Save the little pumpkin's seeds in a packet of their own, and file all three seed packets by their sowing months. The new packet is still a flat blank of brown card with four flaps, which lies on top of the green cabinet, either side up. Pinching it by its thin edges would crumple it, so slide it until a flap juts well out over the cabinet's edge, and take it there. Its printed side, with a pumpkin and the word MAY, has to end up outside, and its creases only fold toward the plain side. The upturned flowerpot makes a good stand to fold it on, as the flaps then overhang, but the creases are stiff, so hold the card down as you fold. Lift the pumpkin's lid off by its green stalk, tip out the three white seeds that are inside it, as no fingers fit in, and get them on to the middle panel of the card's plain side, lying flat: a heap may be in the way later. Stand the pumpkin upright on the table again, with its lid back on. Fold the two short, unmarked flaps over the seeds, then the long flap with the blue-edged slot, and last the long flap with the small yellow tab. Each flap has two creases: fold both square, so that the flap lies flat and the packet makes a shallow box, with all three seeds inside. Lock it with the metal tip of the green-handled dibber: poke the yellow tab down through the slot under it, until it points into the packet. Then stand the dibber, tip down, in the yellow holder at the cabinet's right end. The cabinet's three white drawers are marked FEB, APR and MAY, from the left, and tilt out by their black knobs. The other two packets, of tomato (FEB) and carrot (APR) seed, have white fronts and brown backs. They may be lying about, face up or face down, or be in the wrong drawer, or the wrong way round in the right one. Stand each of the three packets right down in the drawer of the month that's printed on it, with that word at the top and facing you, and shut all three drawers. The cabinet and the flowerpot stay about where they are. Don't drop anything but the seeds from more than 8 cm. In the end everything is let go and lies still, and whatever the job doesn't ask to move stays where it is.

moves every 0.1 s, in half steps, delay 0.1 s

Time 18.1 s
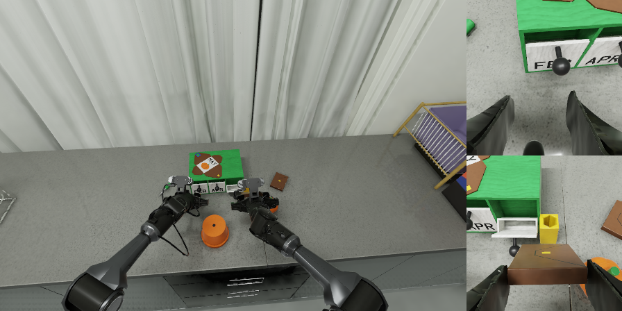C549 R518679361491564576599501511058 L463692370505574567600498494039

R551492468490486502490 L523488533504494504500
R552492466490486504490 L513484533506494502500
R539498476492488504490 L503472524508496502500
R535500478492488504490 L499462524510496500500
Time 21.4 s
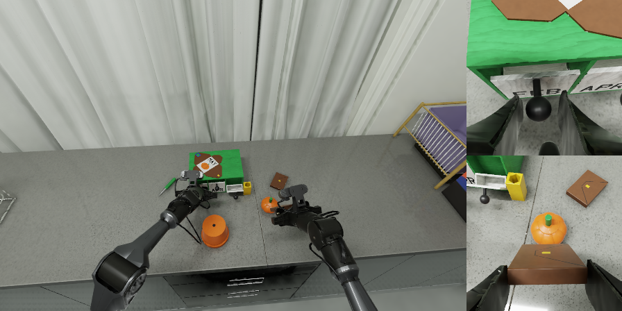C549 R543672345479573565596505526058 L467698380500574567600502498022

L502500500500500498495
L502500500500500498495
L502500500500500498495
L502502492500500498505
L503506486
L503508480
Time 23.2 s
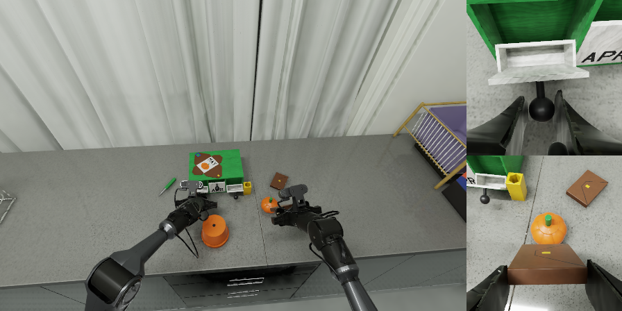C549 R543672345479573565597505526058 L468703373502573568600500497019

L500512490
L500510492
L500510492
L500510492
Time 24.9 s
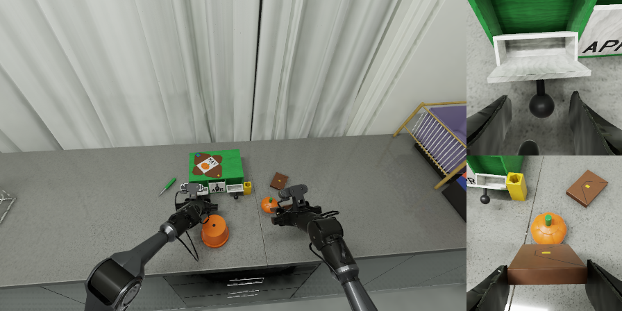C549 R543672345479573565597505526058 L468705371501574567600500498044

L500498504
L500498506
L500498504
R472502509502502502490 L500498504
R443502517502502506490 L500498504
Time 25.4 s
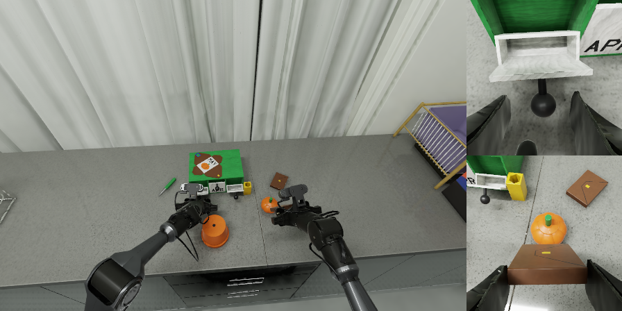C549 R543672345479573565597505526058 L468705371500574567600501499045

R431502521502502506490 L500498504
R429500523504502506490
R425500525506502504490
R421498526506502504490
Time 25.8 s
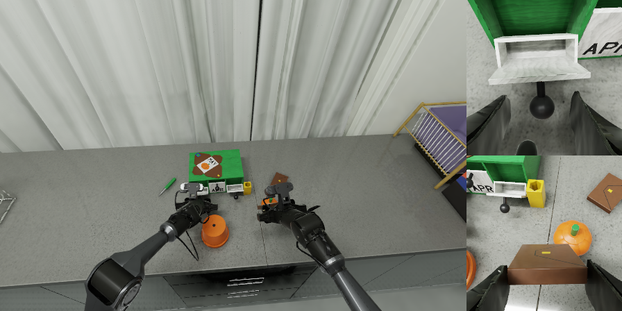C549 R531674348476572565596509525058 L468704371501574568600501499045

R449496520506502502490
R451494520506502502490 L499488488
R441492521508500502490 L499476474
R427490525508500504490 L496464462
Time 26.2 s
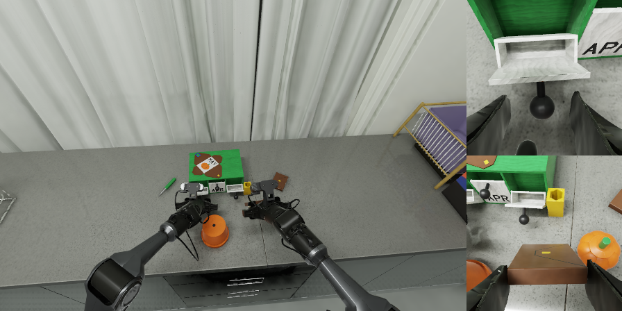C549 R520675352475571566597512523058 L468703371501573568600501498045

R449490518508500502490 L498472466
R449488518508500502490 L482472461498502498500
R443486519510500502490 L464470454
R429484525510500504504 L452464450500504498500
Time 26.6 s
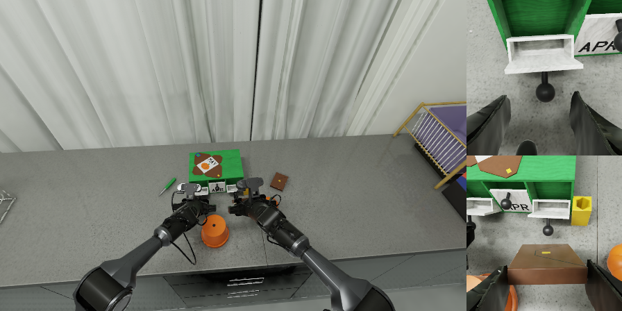C549 R509677355474570566596515523058 L467697366502573568600500497045

R451482516510500502490 L462476464
R451480516510500502493 L459478466
R445478520512502503493 L452474462498502498500
R433476523512502503493 L444468453498504496500
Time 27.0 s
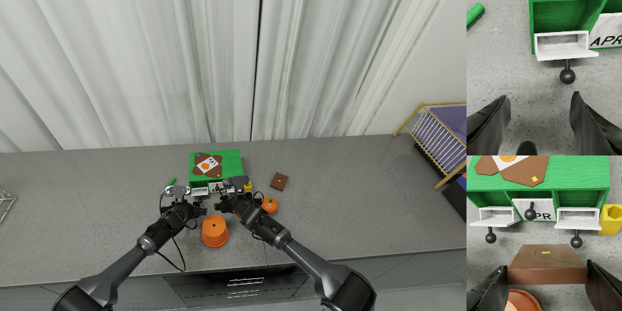C549 R498678359472569567596518522058 L460691360503572569600499496045

R455476516510500500490 L459480466
R457474514510500500490 L461484466498504498500
R453472518512502501490 L456480464498504498500
R441470521512504503490 L446474458500506496500
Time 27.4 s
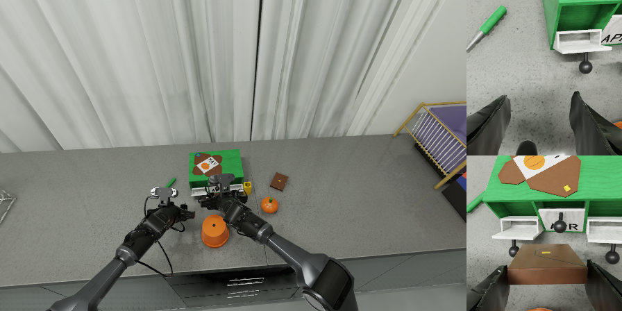C549 R486680363470567568595520522058 L451685354505572569600498495045

R463468514510502500490 L463484470
R471472515510502500490 L467484471
R473474517512502501490 L463484470498504496500
R471474517512504501490 L459480468498504494500
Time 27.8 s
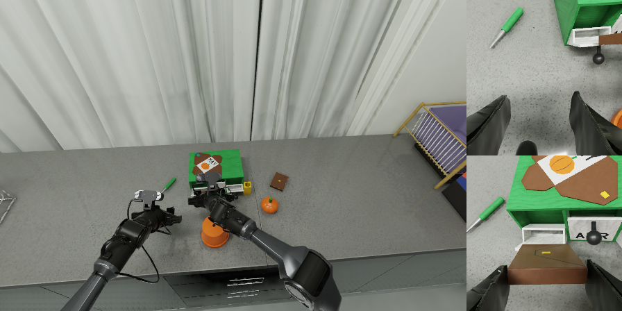C549 R475682366468566568595523522058 L442679348507571570600498493045

R483470511512502499490 L475490479498504494500
R498468506512502499490 L483494485498502494500
R512464505512502499490 L485496487498502494500
R516466503512502499490 L484496489498502494500
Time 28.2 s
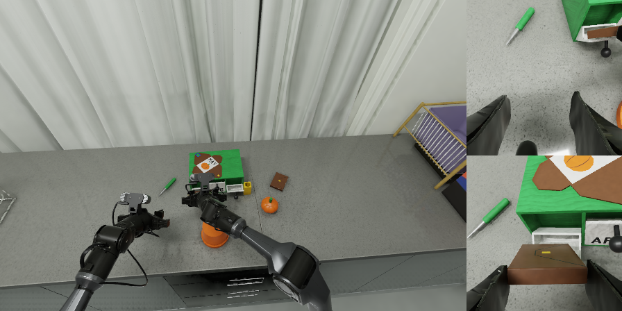C549 R470686368468565569595523521058 L436674343508571570600498491045

R516466501510500498490 L488498493498502494500
R516466501510500496490 L494500498500502494500
R518466501510500496490 L496500500500500492500
R520468501510500496490 L498500502500500492500
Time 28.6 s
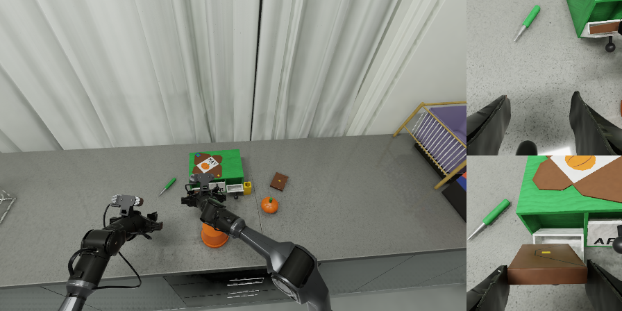C549 R469687369468565569595524521058 L432672340509571569599498490045

R520470501510502496490 L498502502498500492500
R522472501510502496490 L498502504498500492500
R522470501510502496490 L500502506500500492500
R522468499510502496490 L506500510500500492500
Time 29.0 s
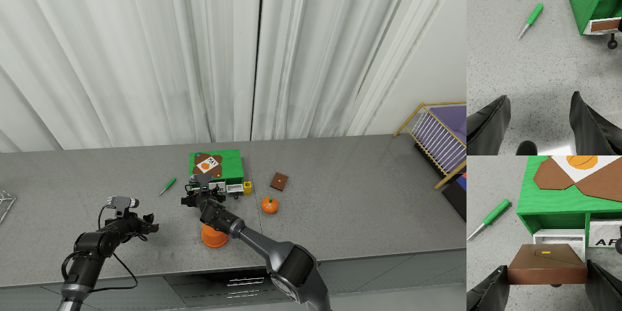C549 R469688369468564569595524522058 L430672338509572569599498489045

R522466499508502496490 L509502512500500492500
R524466499508502494490 L509504514500498490500
R524464499508500494490 L509504514500498490500
R524464497508500494490 L509504514500498492500
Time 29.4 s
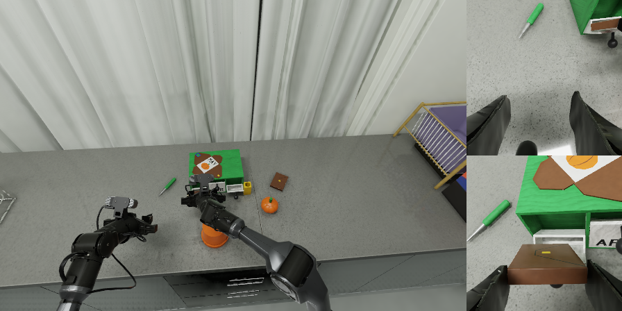C549 R468688369468564570595524522058 L430671337510572569599497489045

R522468497508502496490 L507504514500500494500
R518470499506502498490 L505504514
R510476500 L504504510
R504486500 L500500506
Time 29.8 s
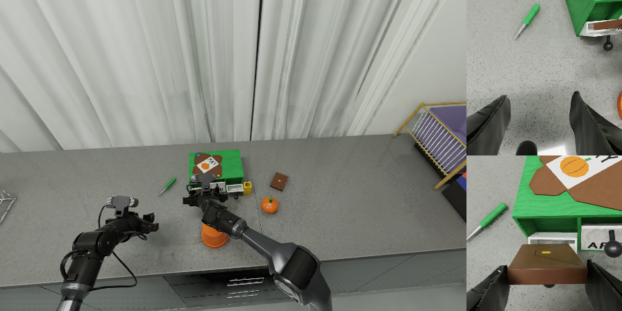C549 R471685369469563571595522522058 L431672338512572569599494489045

R502494502502500500504
R500496502502500500490
R500498502500500500493
R500498500500500500493
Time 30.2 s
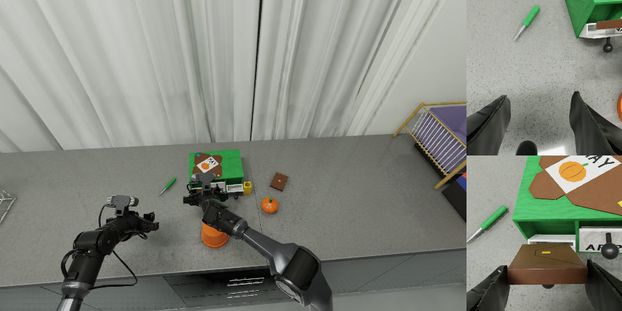C549 R471684369469562572595522522058 L431672339512572569599494489045

R500498500500500500493
R500510496496498500490
R500522494492496500490
R500530502492498502490
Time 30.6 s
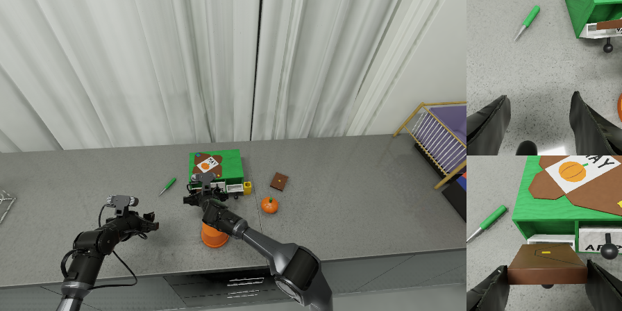C549 R471685369469563571595521522058 L431672339512571569599494489045

R497534512494498502490
R493530514
R491532512
R498530508
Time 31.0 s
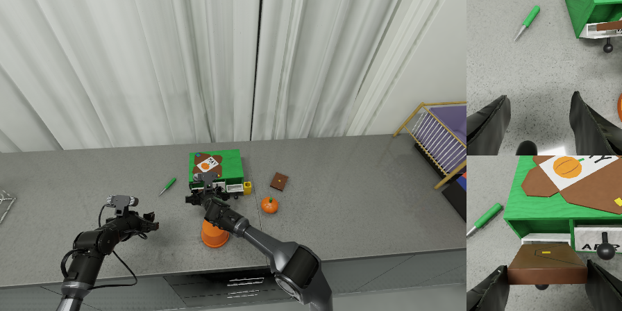C549 R473687371469564570595522522058 L431672339512571569599494489045

R506526506
R504526508496500500490
R500528508496502498490
R498530508496504494490
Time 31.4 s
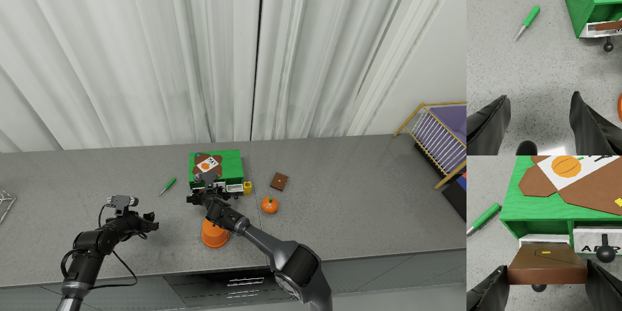C549 R473688372468564570595522523058 L431672339512571569599494489045

R496530510496506490490
R487536511499512484490
R485540511501516478490
R484542509501518478490
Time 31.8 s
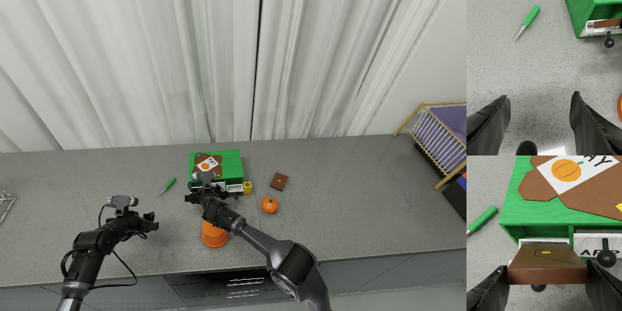C549 R472688373473564572596518520058 L431672339512571569599494489045

R486546507499516480490
R486548505499512482490
R486550503497510484490
R490548504497512484490
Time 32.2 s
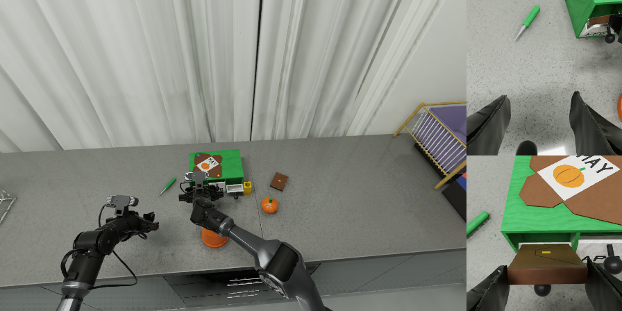C549 R469688375483563576599509514058 L431672339512571569599494489045

R490548502497510486490
R494548500496506490490
R496548498494504492490
R496546496494502494490
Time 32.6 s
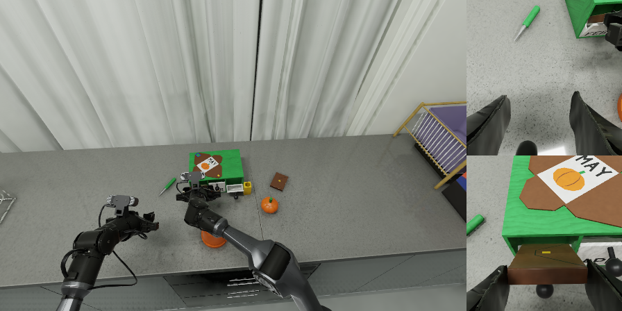C549 R468689376488562578599505510058 L431672339512571569599494489045

R498546496494502494490
R498546496494502494490
R498546496492502494490
R498544496492502494490
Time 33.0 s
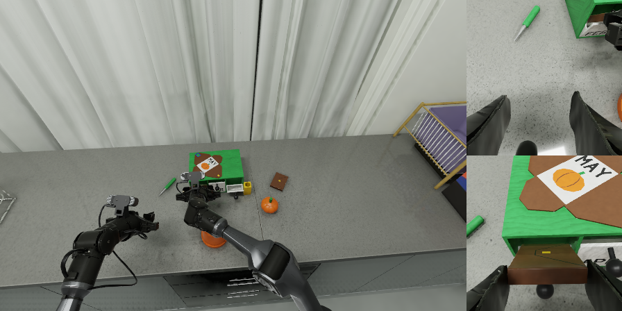C549 R468689376489561578599505510058 L431672339512571569599494489045

R498544496492500494490
R498544496492500494490
R498544496492500494490
R498534494494500496490
R498522492496500496490
R500512490
R501504488498500498490
R503494488
R503484486500502500490
R505484488
R505486488
R504486490
R504486490
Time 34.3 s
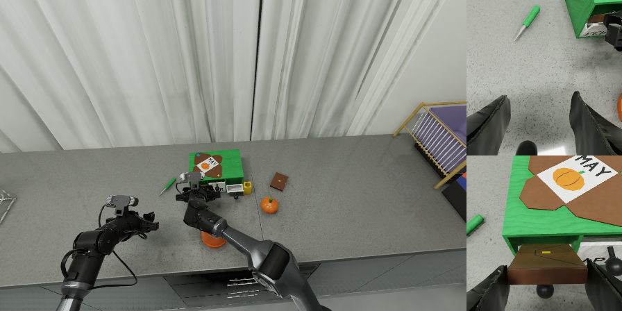C549 R468689375489562578599505510058 L431672339512571569599494489045

R504486490
R504486490
R504488492
R502490496
R502494500
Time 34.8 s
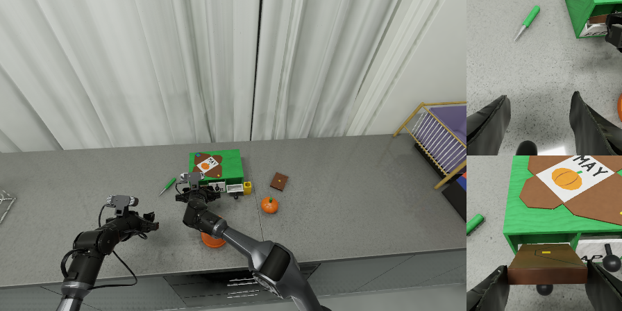C549 R468687374490562578599505509058 L431672339512571569599494489045

hold
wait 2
R500486490 L500500500500500500493
R503474478 L500500500500500500493
R505464470
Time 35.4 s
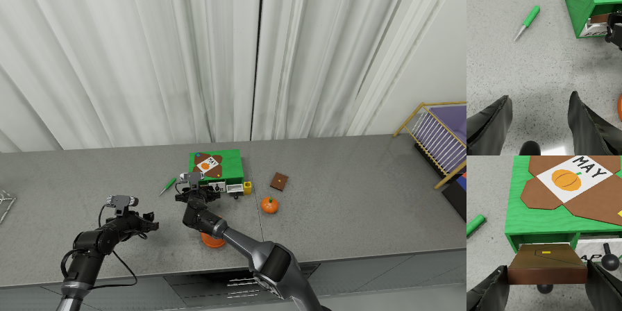C549 R468686373490562578599505509058 L431672339512571569599494489040

R504460466
R509448488502498504490 L517510515
R512436509504498508490 L537518530500498502500
R513420525507496512490 L548524542
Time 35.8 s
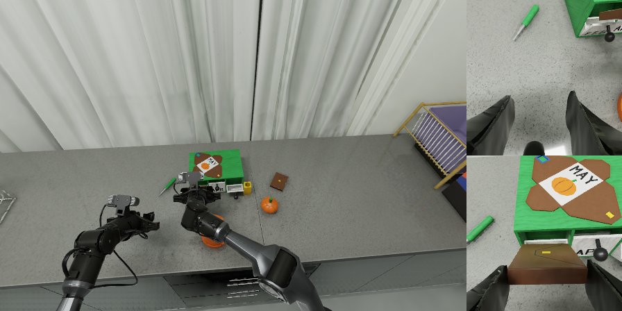C549 R469678369488561578599507509058 L433673340512572568599494489039

R513440525506498510490 L533514533502494502500
R521440523508498510490 L532512535504494502500
R525436523508498510490 L542514542504496502500
R529424527508496510490 L552518548504496504500
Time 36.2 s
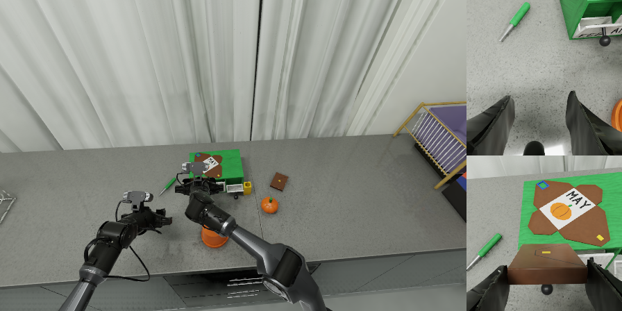C549 R471668371484559579599513510058 L439677346510573567599494492039

R549436524504492504490 L556520553504496504500
R567456519498492498490 L558520555506496504500
R571474515496490494490 L556516553506496506500
R570504509490490490490 L556514553506498506500
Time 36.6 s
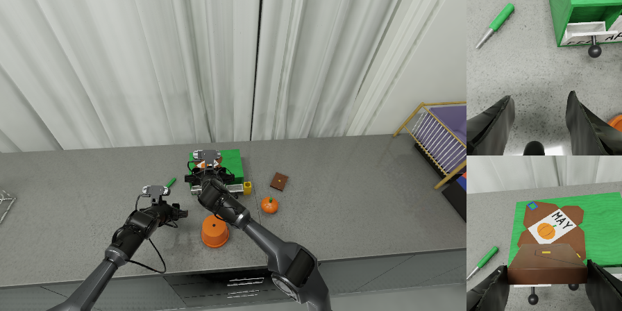C549 R481658374482558579598515512058 L449683354507574566600496494039

R568526501489488487490 L556512551506498506500
R566538497487488485490 L554512550506498506500
R562542493487488487490 L552510548506498506500
R559542489486488489490 L546508548506498506500
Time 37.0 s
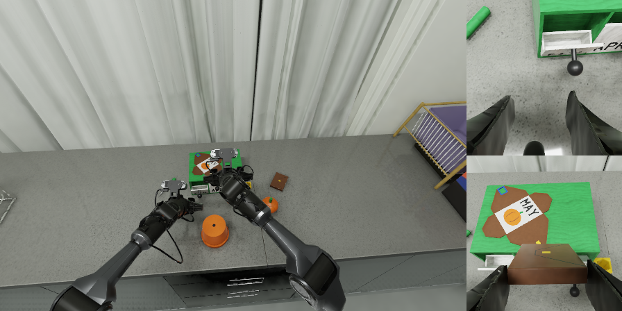C549 R495661372484566573599508514058 L459689363504575566600497496039

R557542487484488491490 L544508546506496506500
R551542484486488493490 L526504535506498506500
R541542486488488497490 L511500525506498506500
R531540487490490500490 L497492518508500506500
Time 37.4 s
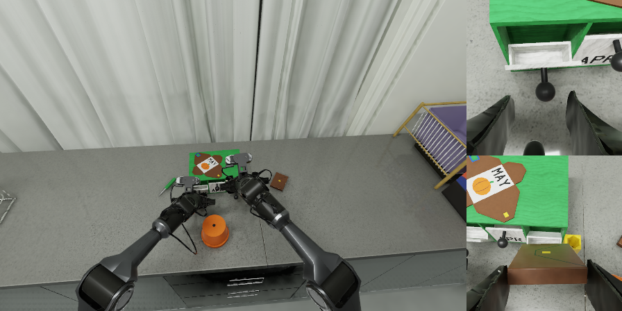C549 R508666367486574566598502518058 L467696371503576565600498498039

R518534493492492500490 L497484514508500506500
R512530499494492502490 L497478514510500504500
R504526502494494502490 L496474510510500504500
R494522510496494504490 L494474510510502504500
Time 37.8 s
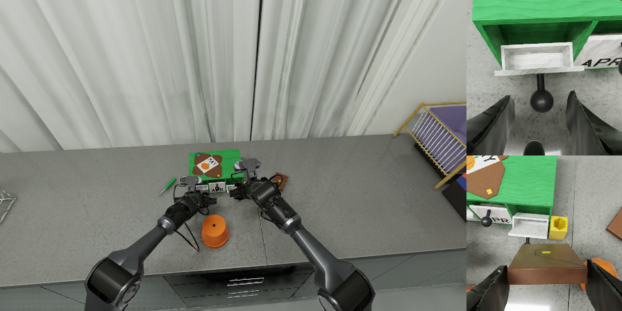C549 R514668363486577562598501520058 L468699374502576565600499499039

R487520513498496504490 L493476512510502504500
R485520513 L491476512510502504500
R483520513 L489476512510502504500
R483518515 L489476514510500504500
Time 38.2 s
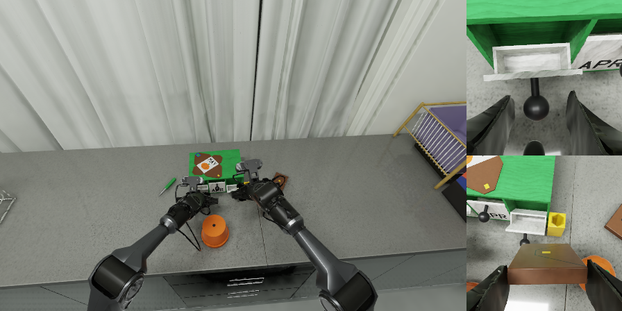C549 R515669363486578561598501521058 L469701375502576565600499498039

R483518515 L489474514510500504500
R485516513 L488470509508500504500
R489516512 L488464505508500504500
R494514508 L488462501510502504500
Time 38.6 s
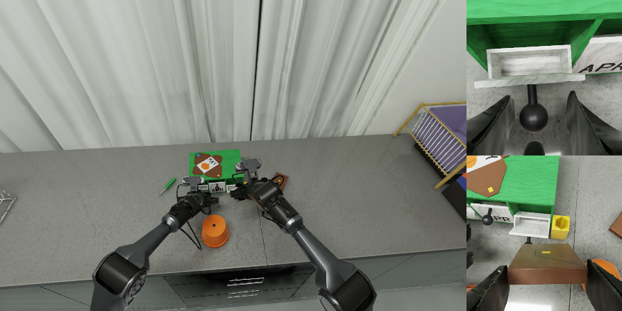C549 R514670364484577562597503522058 L469703377502576565600499498039

R498506504 L488462499508500504500
L488464497508500504500
L486464497508500504500
L488466497508500504500
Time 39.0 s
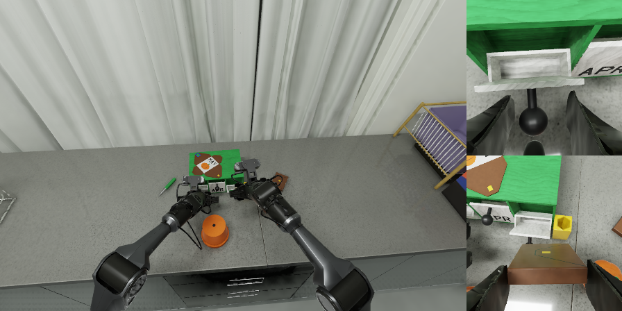C549 R513671365484578561597503522058 L469702377502575566600499498039

L490474498506500504500
L492486496
L496494498
hold
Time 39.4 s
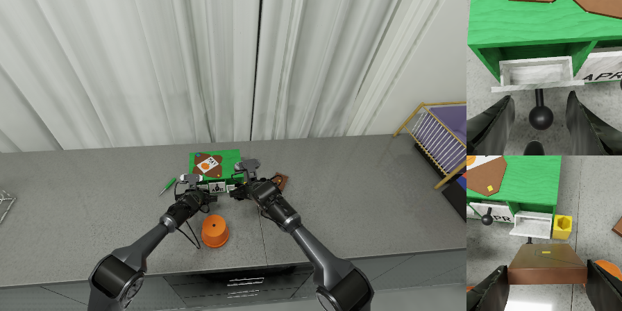C549 R513671365484578561597503522058 L468699377501574568600501498039

hold
hold
L500502500498500500475
L498502500498500500475
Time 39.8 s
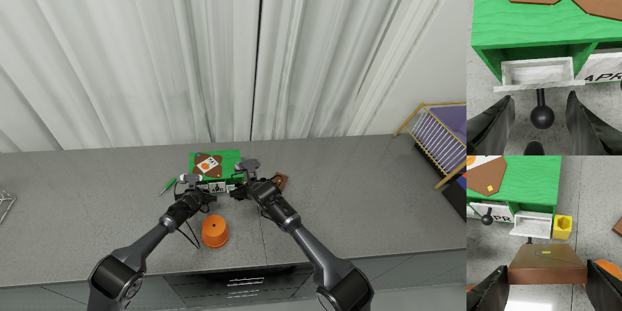C549 R513671365484578561597503522058 L468698377501573568600501498032

L500502500500500500487
L502500500500500498495
L500502500500500498495
L500500500500500500495
L502506492500500500505
L503512486
L501516482
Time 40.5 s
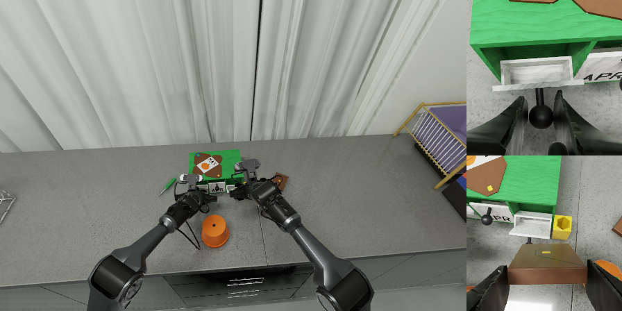C549 R513671365484578561597503522058 L468699377501573568600501498019

L501518482
L501518482
L501516484
L499514486
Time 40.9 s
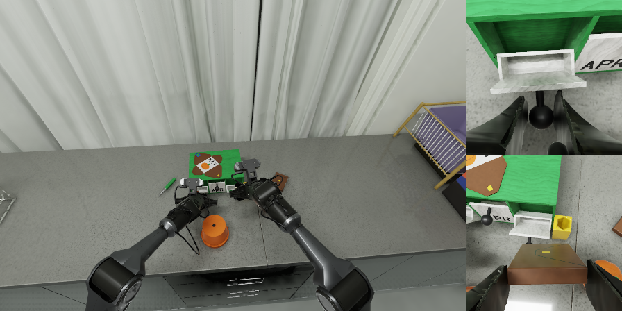C549 R513671365484578561597503522058 L468701374501573568600501498019

L499514488
L499516488
L499516486
L499512488
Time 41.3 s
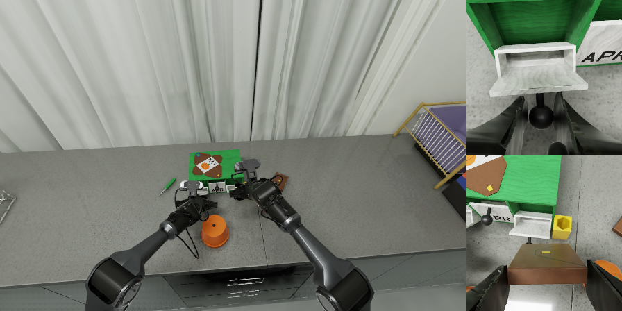C549 R513671365484578561597503522058 L468703373501573569600501498019

L498512490
L498512490
L498512490
L498512490
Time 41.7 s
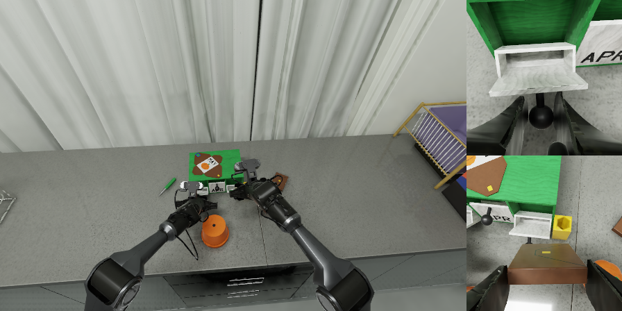C549 R513671365484578561597503522058 L468703373501572569600500497019

L498512490
L498510490
L498510490
L498510490494498502527
L498510490494500502527
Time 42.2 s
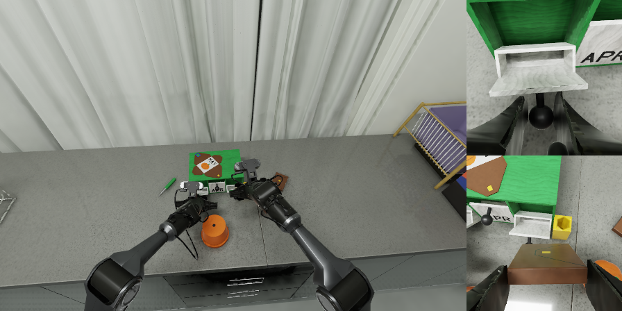C549 R513671365484578561597503522058 L468703373501572569600501498024

L500506494496500500516
hold
L502496504
L502496504
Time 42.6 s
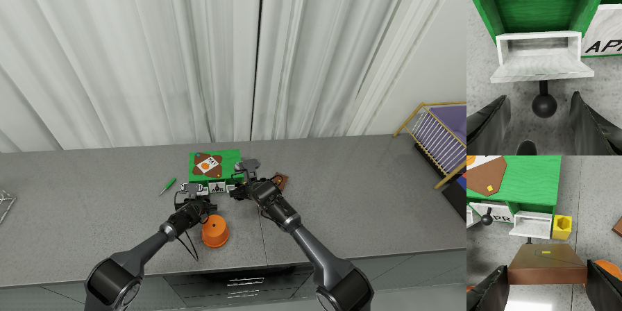C549 R513671365484578561597503522058 L468705371500574567600501499045

L502496504
L499476484
L498456464
R470504501502500506490 L480448451
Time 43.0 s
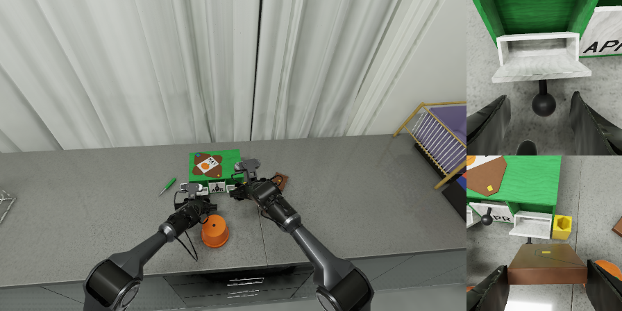C549 R513671365484578561597503522058 L468702370501574568600500498045

R440506503504500510490 L462456448500502500500
R416508506507500514490 L450464450
R434504507508500510490 L463482468
R434500509510500510490 L457482472498502500500
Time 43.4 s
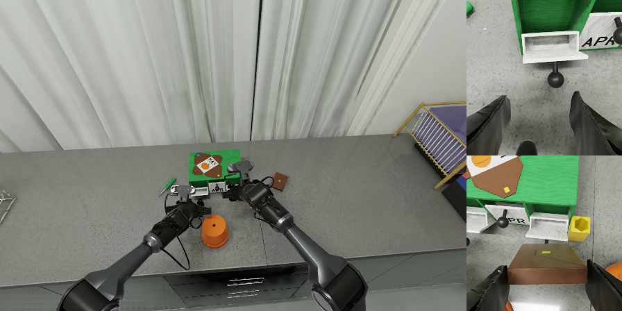C549 R505673364481577561597507522058 L463693361503572569600499497045

R426496509509500512490 L447480468498504498500
R411498510511500515490 L438474461
R434496507510500510490 L459484474
R436494507512500511490 L461484474500504498500
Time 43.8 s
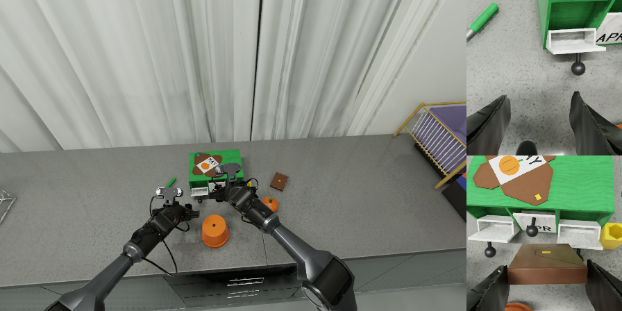C549 R494675365477574563597512522058 L454687355505572569600498495045

R428492507511500513490 L453482470
R414490508513500517490 L444476463500504498500
R436488505511500513490 L463488478
R444494507512500511490 L465488478498504498500
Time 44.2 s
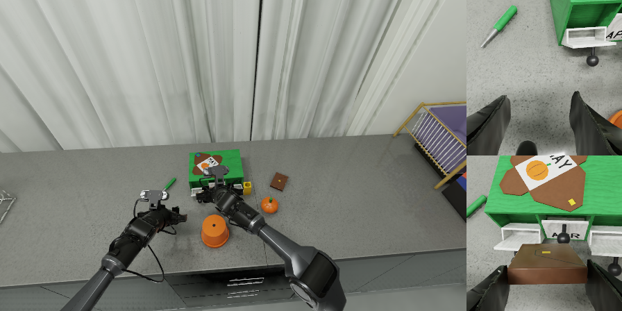C549 R483678366473571565596517521058 L446681349506572570600498494045

R446496510512500509490 L461486478498504496500
R444496509512498511490 L457482476
R458492506510498508490 L473490487
R476490505510498506490 L478496491498502496500
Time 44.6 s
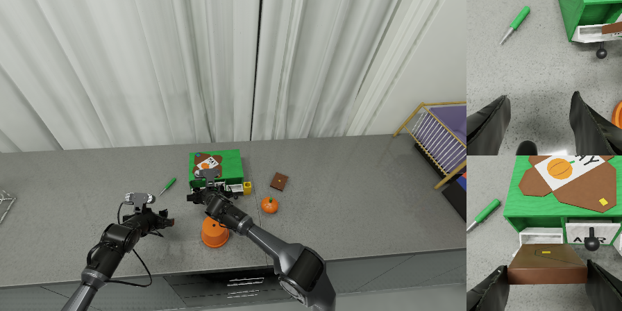C549 R475682368471568567596521521058 L439676343508571570600497491045

R488488505510498504490 L480498495
R494488506508498502490 L480498497498502494500
R496492504506498500490 L484500499498502494500
R498496504506498500490 L488502503
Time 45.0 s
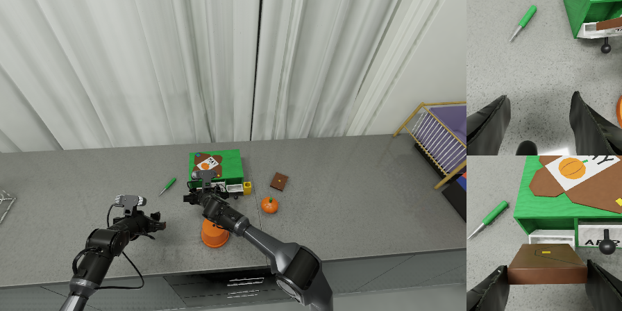C549 R472683368469567568595522522058 L434673340509572569599497490045

R500494504506500500490 L492502506
R502492504506500500490 L492502508500498494500
R502492504506500500490 L494502510500498494500
R502492504506498500490 L494502510500498492500
